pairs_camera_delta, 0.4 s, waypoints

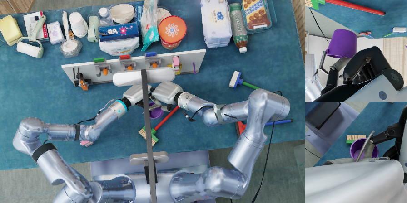R 32 21 1444, -24 62 74, -73 -62 29, 4, tips -6 97 108, -23 111 141, -32 79 99, -43 85 79, -59 88 69. L 20 8 1476, 86 43 28, 38 -90 23, 9, tips 11 97 112, 34 115 140, 27 81 76, 46 85 70, 60 86 57. Camera 1591, 0 -23 -97

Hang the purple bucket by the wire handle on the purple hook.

R: position x=+0 y=+0 z=+0 grip=-4 thumb thumb_x=+0 thumb_y=+0 thumb_z=+0 index index_x=+0 index_y=+0 index_z=+0 | L: position x=-28 y=-12 z=-13 rotation rx=+0.2 ry=-0.4 rz=+0.1 grip=+13 thumb thumb_x=+1 thumb_y=-1 thumb_z=+2 index index_x=+0 index_y=+4 index_z=+1 little little_x=+0 little_y=+0 little_z=+0
